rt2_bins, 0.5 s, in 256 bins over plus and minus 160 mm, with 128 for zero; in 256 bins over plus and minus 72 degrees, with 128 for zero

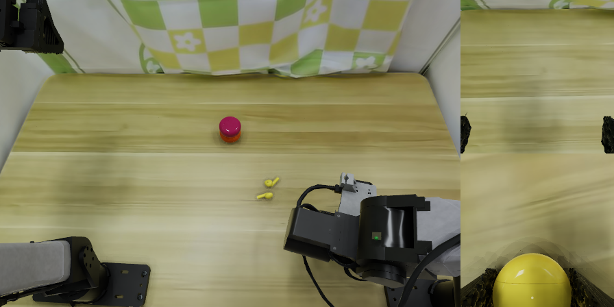R 109 -135 18, 37 -12 -92, -21 -98 5, 51. L 278 355 298, 46 0 -89, -1 -100 0, 94. Camera -32 43 560, 49 5 -87, 5 -100 -3

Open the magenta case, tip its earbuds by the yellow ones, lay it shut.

0 127 128 130 128 129 128 38 128 128 128 128 128 128 0
